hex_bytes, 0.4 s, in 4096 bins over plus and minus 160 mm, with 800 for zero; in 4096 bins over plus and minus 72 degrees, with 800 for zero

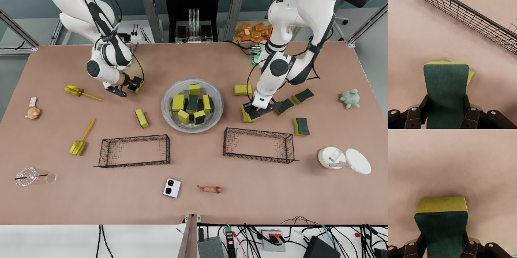R -404 903 644, 16 91 38, -91 -1 42, 51. L 322 851 422, 1 100 -1, -93 0 -37, 50. Camera 931, -1 94 34, 100 1 0

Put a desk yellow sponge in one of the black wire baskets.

7BA82D7687FA8037F7DF0B63B5966F7447E1981E68
